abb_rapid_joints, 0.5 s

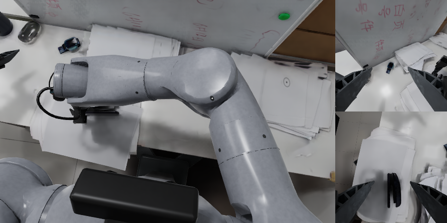R joints -14 -112 -26 -68 78 51 7, 232 276 104, -4 26 -97, 99 15 0, 82. L joints 154 -22 -137 -84 -53 4 -52, 348 485 231, 68 -43 -59, -53 -85 1, 83. Camera 106 -20 899, 19 3 -98, 17 -98 0
T_ROB_R: MoveAbsJ [-13.8,-111.7,-26.1,-68.1,77.7,50.9,7.1], vmax, fine, tool0;
T_ROB_R: g_MoveTo 81.9;
T_ROB_L: MoveAbsJ [153.7,-22.0,-137.2,-83.9,-52.7,3.5,-51.8], vmax, fine, tool0;
T_ROB_L: g_MoveTo 82.6;

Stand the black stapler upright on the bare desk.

T_ROB_R: MoveAbsJ [-16.9,-114.2,-30.4,-62.2,74.9,47.1,10.6], vmax, fine, tool0;
T_ROB_R: g_MoveTo 71.4;
